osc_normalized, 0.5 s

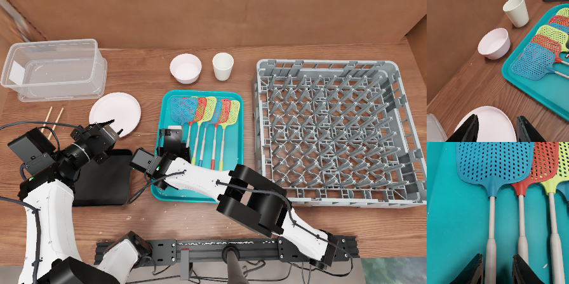R 336 146 36, 73 -12 -68, -8 -99 8, 20. L 325 297 210, 76 -50 -41, -65 -58 -50, 30. Camera 70 35 793, 33 0 -94, -2 -100 -1

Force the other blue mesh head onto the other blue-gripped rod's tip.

[-0.126, -0.380, 0.149, 0.000, -0.007, 0.001, 0.56, 0.000, 0.000, 0.000, 0.000, 0.000, 0.000, 0.35]
